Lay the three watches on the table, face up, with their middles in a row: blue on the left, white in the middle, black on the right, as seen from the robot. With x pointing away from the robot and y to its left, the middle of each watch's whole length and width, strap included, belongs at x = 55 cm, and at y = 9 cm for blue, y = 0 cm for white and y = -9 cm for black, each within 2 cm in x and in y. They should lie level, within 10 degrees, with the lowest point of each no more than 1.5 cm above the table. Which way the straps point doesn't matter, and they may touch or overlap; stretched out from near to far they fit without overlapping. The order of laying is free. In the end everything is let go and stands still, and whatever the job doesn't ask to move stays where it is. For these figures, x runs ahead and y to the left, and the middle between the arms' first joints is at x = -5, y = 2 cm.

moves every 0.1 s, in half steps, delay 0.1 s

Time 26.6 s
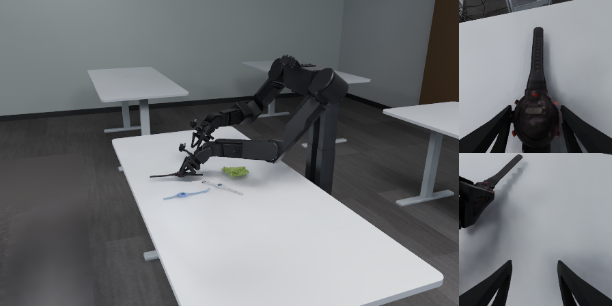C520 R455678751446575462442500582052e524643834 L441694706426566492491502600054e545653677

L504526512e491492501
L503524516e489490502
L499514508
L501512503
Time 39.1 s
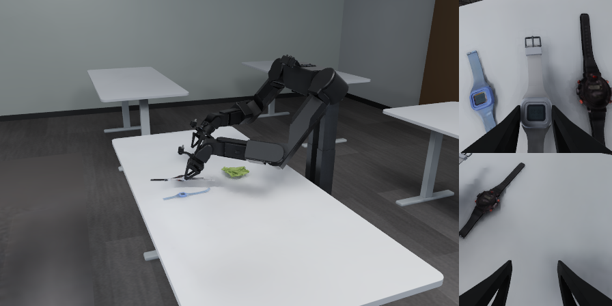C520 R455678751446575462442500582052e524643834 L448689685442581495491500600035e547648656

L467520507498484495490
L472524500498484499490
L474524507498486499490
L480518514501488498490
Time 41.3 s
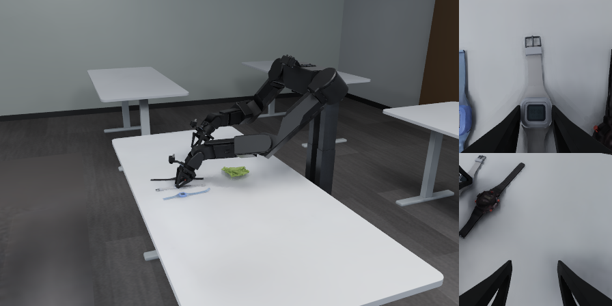C520 R455678751446575462442500582052e524643834 L439699684445582484473500596035e536643669

L500500504
L500500504
L500500504
L500500504
L500500504
L500500504
hold
L502500494
L501500492
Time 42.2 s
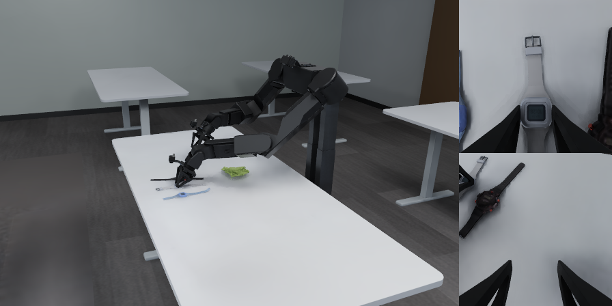C520 R455678751446575462442500582052e524643834 L439699686445582485474500596035e536643670

L501502492
L501502492498500499520
L502502494498500499520
L500500496500500500519
L501500498500500500505
hold
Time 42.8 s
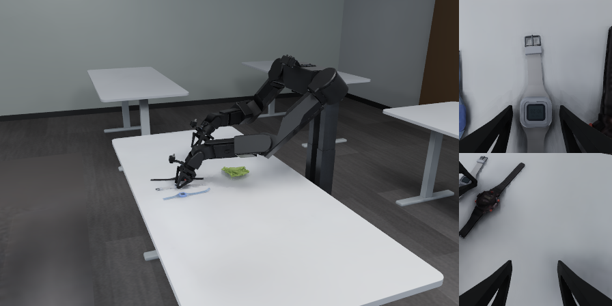C520 R455678751446575462442500582052e524643834 L439700686445582485474500597053e536643670

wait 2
L501472498
L503444499
L516412502
L533400508
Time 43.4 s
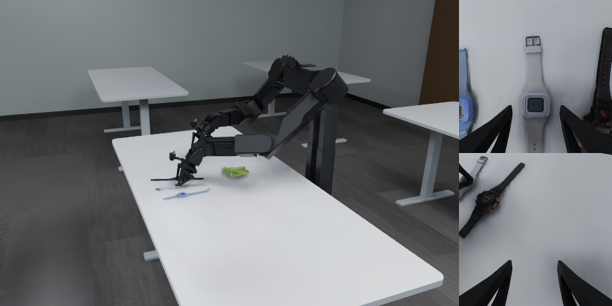C520 R455678751446575462442500582052e524643834 L442694686447584485473500596054e537643667

L552402520501504509500
L564408528502504507500
L540440524500506506500
L508470512500506506500
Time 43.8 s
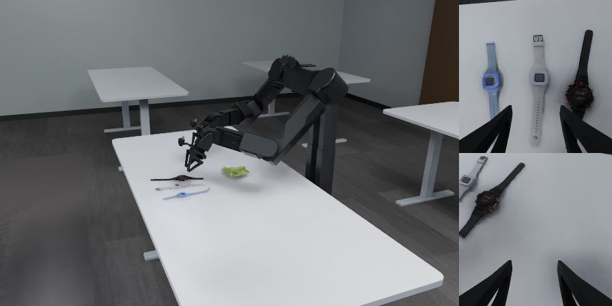C520 R455678751446575462442500582052e524643834 L452678688447583485473500596054e542645660

L498494499
L498498493
L498498493
L498498493
L498498493
L498498495
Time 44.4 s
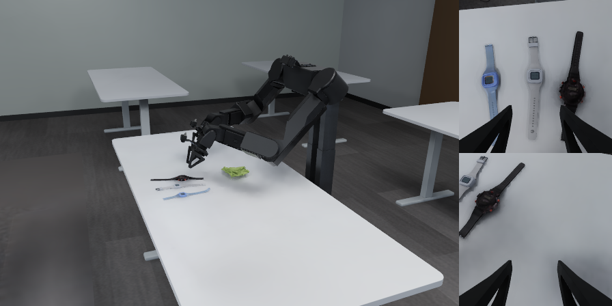C520 R455678751446575462442500582052e524643834 L453676690445583486474499597054e543646659

L498498495
hold
hold
hold
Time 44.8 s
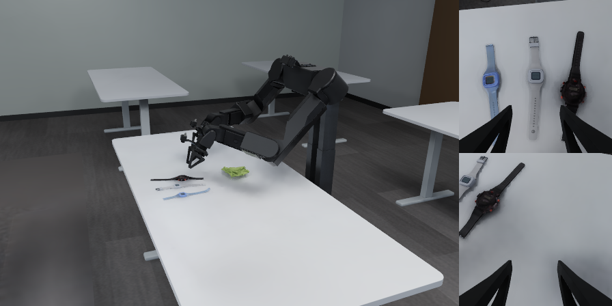C520 R455678751446575462442500582052e524643834 L453676689445583486474500597054e543646658

hold
hold
hold
hold
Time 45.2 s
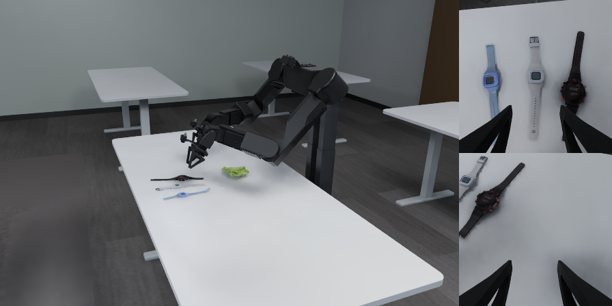C520 R455678751446575462442500582052e524643834 L453676689445583486474500597054e543646658

hold
hold
hold
hold
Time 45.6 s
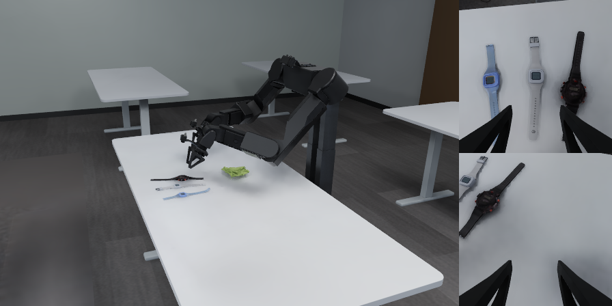C520 R455678751446575462442500582052e524643834 L453676689445583486474500597054e543646658

done
